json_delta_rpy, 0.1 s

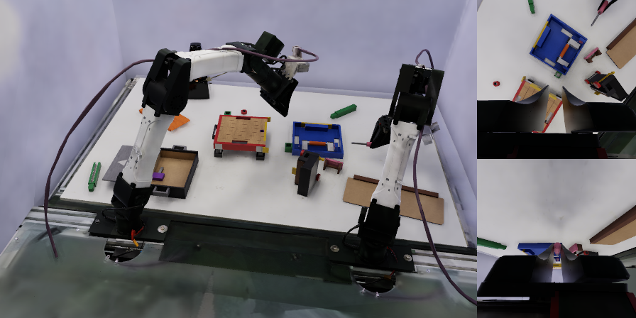R 396 -347 55, 0 18 -98, -100 -1 0, 14. L 397 -57 156, 35 -60 -72, -84 -54 4, 27. Camera -714 -79 863, 77 11 -63, 14 -99 0

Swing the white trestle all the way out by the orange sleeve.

{"right": {"grip": 0.00}, "left": {"position": {"x": 4.4, "y": -9.9, "z": -6.4}, "rotation": {"roll": -0.3, "pitch": -0.3, "yaw": -1.7}, "grip": 0.29}}
